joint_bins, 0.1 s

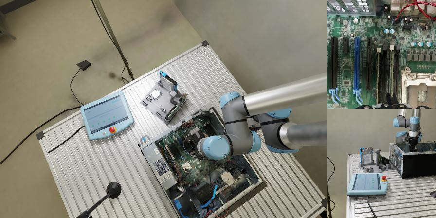R joints 65 -94 133 -128 -90 -115, 394 -33 79, 0 0 -100, -100 1 0, 3. Camera 539 -130 896, -12 -20 -97, -84 54 0

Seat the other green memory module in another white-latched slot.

128 128 128 128 128 128 0
